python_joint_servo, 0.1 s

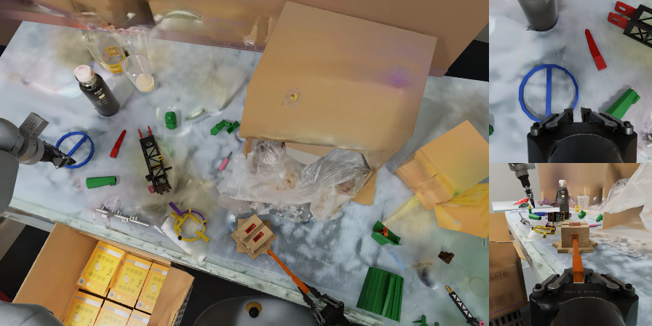R joints -126 64 28 106 7 31 -25, 187 -126 39, 73 63 -25, 65 -76 -2, 16. L joints -23 -36 104 -43 -65 24 52, 577 541 72, 20 -15 -97, -60 -80 0, 14. Camera 151 36 1158, 34 -1 -94, -4 -100 0
right.servo_j([-2.199, 1.121, 0.495, 1.856, 0.123, 0.544, -0.432])
right.gripper.move(0.016)
left.servo_j([-0.397, -0.625, 1.809, -0.754, -1.136, 0.415, 0.900])
left.gripper.move(0.014)

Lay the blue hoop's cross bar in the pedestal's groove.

right.gripper.move(0.000)
left.servo_j([-0.362, -0.656, 1.805, -0.714, -1.158, 0.405, 0.897])
